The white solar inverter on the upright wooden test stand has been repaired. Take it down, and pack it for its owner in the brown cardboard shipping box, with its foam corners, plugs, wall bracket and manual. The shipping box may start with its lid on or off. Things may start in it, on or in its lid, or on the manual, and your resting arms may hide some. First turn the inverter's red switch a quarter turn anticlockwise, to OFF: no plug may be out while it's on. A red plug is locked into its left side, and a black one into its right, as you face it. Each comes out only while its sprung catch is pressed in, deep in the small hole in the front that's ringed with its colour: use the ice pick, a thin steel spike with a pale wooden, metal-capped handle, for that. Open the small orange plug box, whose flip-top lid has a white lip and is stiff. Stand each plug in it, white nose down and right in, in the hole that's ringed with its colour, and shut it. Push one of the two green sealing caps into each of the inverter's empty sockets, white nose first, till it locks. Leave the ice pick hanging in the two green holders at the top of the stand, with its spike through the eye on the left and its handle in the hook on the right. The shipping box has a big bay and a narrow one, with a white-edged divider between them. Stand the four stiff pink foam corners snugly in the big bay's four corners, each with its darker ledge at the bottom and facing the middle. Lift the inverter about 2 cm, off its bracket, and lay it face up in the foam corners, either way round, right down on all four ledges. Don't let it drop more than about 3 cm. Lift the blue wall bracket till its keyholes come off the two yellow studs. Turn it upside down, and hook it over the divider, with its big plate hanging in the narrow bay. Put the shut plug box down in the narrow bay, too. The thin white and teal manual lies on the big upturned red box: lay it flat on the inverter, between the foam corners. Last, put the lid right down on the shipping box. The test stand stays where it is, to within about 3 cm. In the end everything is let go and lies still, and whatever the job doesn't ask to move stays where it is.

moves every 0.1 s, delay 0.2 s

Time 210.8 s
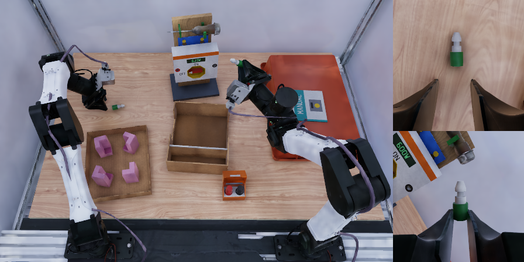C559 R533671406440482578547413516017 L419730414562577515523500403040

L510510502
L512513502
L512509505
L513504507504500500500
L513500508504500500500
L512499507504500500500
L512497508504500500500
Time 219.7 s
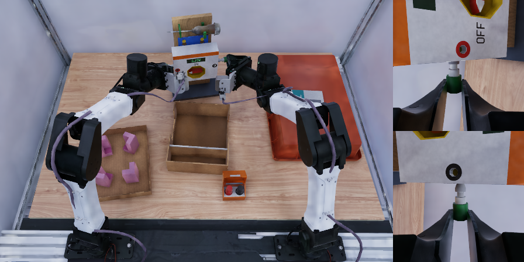C559 R526696435427520566496403524017 L476697428554538575507587452017

R475501496499498502490 L517501501
R473502495499497502490 L518501501
R476501495499496502490 L515501501
R482500496499496502490 L511501500
R485500496499496502490 L509501499
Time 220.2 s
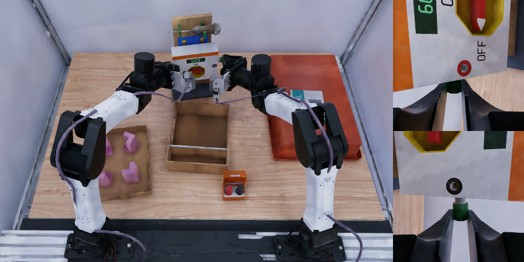C559 R522697435429520567495403524017 L481697429553538576507587451017

R486500496499496502490 L509501500
R491500497499496502490 L504501499
R494500498499496502490 L500501499
R496500499499496502490 L498501499
R499500499499496502490 L495501499
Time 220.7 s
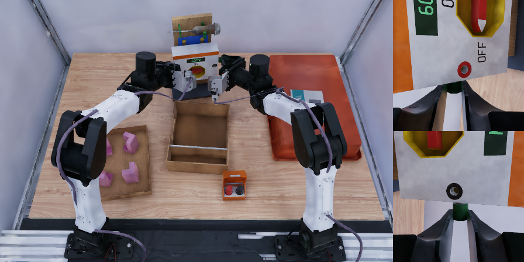C559 R522697435429520567496403524017 L481697429553539576507587451017

R501500500499496502490 L493501499
R504500501500496502490 L490501499
R505500501500496502490 L488501499
R504500501500496501490 L489501499
R504500501500497501490 L489501499
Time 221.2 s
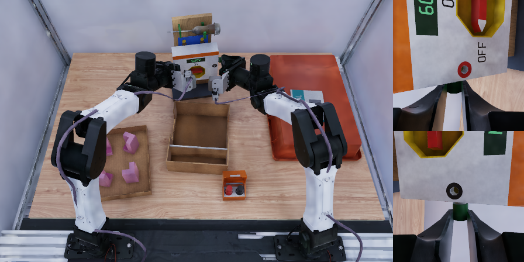C559 R522697434428520566496403524017 L481697429554538575507587451017

R504501501 L489501499
R504501502 L489501499
R504501502 L489501499
R504500502 L490501499
R504500502 L490502499
